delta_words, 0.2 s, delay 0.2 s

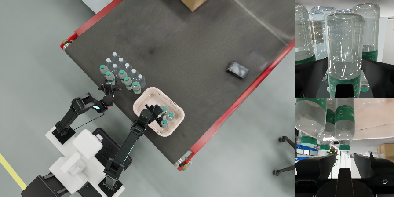R 91 1259 213, 70 50 50, -58 1 81, 44. L -271 1395 467, 4 6 100, -100 -2 4, 57. Camera 1488, 0 97 23, 100 0 0

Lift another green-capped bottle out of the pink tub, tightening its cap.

R right 18 down 23 away 15 tipaway 0 open 1 L right 6 down 17 away 10 tipright 1 close 40
